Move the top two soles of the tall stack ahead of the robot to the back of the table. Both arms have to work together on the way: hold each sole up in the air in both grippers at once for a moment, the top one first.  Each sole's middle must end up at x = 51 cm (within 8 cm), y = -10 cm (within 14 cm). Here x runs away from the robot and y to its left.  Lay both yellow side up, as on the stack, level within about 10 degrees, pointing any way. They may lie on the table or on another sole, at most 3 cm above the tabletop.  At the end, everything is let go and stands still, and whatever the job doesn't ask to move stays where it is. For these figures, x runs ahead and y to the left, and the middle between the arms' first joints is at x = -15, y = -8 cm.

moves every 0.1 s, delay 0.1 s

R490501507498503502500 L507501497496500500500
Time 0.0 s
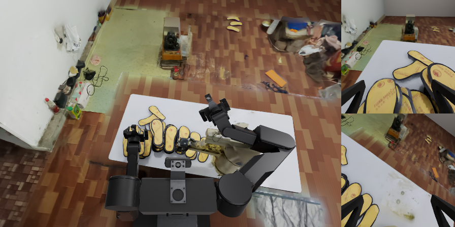C560 R561728397498561579587462532099e631710339 L455789395500534594600498501099e446790275

R483506513495506505500 L515500494492500500500
R470505521496506506500 L522497493492500499500
R470504523495508506500e464484536 L529494492491502498500
R476504521495507505500e470477529 L524494493492501498500
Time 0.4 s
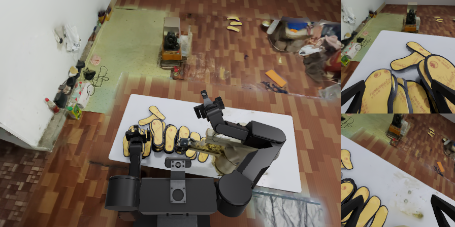C560 R551730403499566575593474525099e623710348 L461793391499549587600498502099e449791275

R477503520495507503500 L523493494493501499500
R476507521494509506500 L525494493491501499500
R471507523494508506500 L527492494492501498500e507501512
R472507522493508506500e463485522 L527492494493501498500e505501514
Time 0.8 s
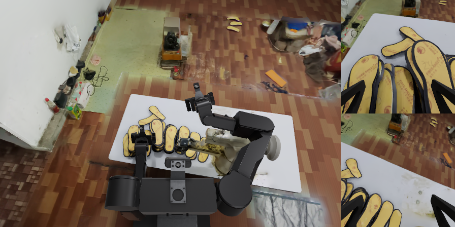C560 R540731411501571570597482518099e609704358 L469794387500562578600495504099e455792277

R473506523493509506500e464481520 L526493494492502500500
R475500524496509504500 L524495494491501499500
R473506523494509506500 L526494495491501498500
R474507523494510506500e464494513 L525496495491501499500e505500517
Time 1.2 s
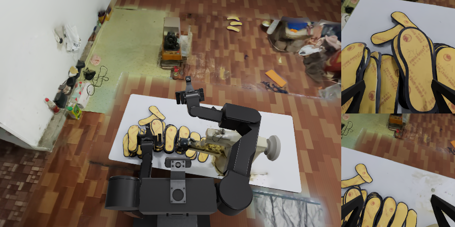C560 R529732419501576565599491508099e595701365 L478796382500575567600496504099e458792281

R477506522494509506500e466491511 L522496496493501499500e499499517
R486501515497506502500 L515496499497502501500
R491501512497506503500 L506501499497501501500
R491504512497505503500 L507505499495501500500
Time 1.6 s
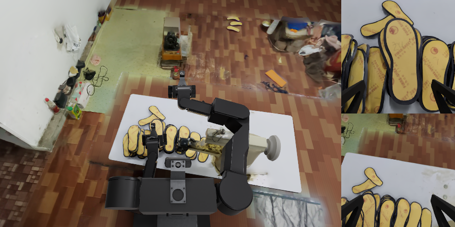C560 R521733425502580560600498500099e584699369 L484795380501579561600495504099e460792285

R488505511496505504500e482495504 L508505500496501500500e493499511
R489505508496504503500e485492503 L509502501497501500500e491499512
R494499509499503501500 L506502501498502501500
R496500508500503501500 L501503501498501501500
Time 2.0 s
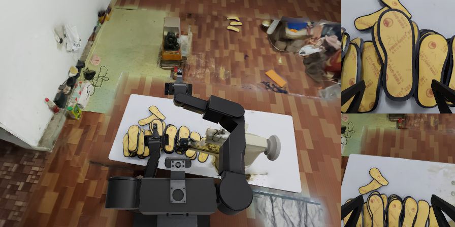C560 R516734428500582557600503495099e579698370 L487797380502582557600495505099e460792287

R495504505498503501500 L502503500
R494505504498503501500 L503502501498501500500
R494504504498503502500 L504502500e491499510
R495504504497502502500e493495501 L504501501498500500500e490498511
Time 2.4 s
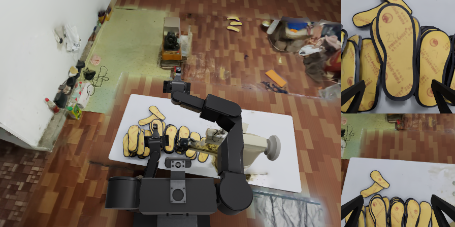C560 R514734430501582557600504492099e575697371 L488799379502584554600493506099e459792287

R498504503498501501500e496494500 L501499502
R502499503 L499498503
R502499502 L500499502
R501502501 L500499502
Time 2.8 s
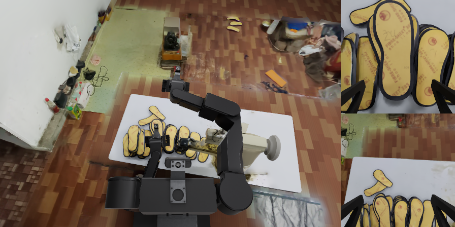C560 R513734430499584555599506492099e574697371 L488799379502585553600494505099e458792289

R501502501 L500499502
R501502501 L499498502
L499499501
hold
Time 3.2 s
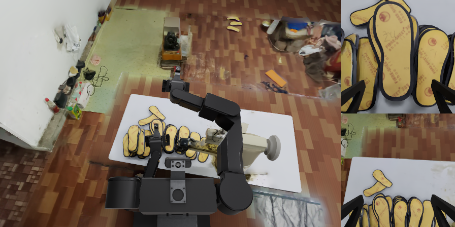C560 R513735430500584555599506492099e574697371 L488799379502585553600495505099e457792290

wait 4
L499506500499501500488
L499511500498501500488
L498513499497501500493
L499511499497501500500
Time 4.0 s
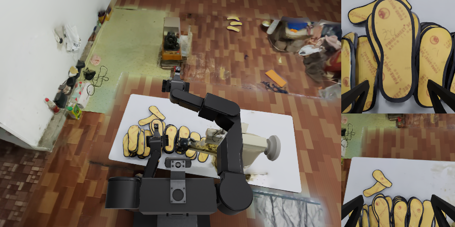C560 R513735430500584555599506491099e574697371 L489802379503586551600495503087e456791290

L498509499
L499508500498500500500e492499503
L499508499498500499489e491499504
L499508501498501501489
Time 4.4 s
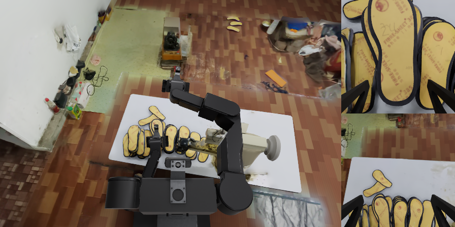C560 R513735430500584555599506491099e574697371 L488805379503587549600495503082e455791290

L501506500498501500495
L502503500
hold
hold
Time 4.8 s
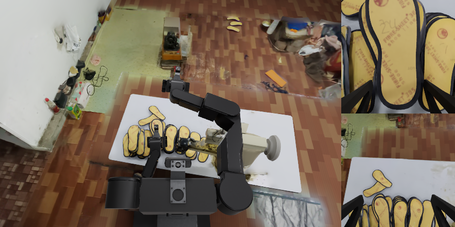C560 R513735430500584555599506491099e574697371 L488806379503588547600495503075e453791291

hold
L500500500500500500465
L500500500500500500465
L500500500500500500479
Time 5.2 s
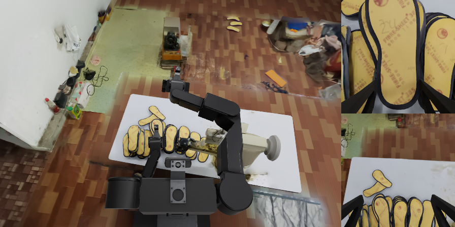C560 R513735430500584555599506491099e574697371 L488806379503588547600495503049e453791291

L500500500500500500492
L500500500500500500493
L500500500500500500493
L501491502504500500490
L502483504507500500490
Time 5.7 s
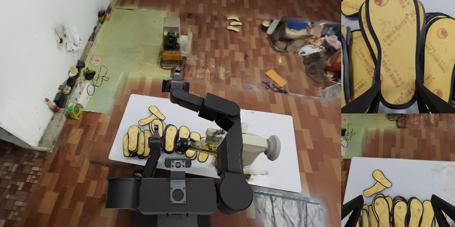C560 R513735430500584555599506491099e574697371 L488806379503588548600495503049e453791291

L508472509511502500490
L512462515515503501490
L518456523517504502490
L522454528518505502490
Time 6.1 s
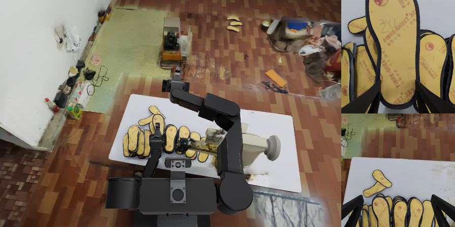C560 R513735430500584555599506491099e574697371 L490795385502578562600498499049e454790295

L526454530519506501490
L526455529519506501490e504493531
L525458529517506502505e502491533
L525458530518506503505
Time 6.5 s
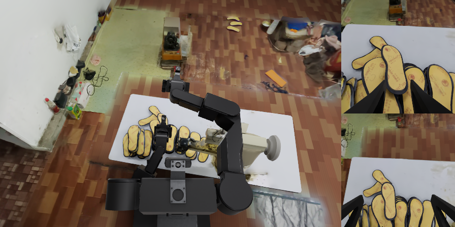C560 R513735430500584555599506491099e574697371 L501777397508559580599502489038e456788305

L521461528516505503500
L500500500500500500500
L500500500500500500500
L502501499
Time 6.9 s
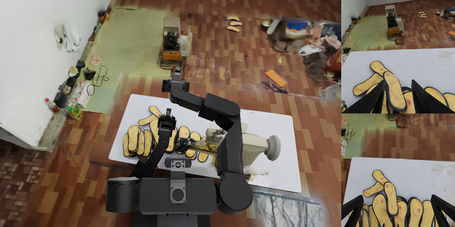C560 R513735430500584555599506491099e574697371 L504770403509550586599506486040e456786313

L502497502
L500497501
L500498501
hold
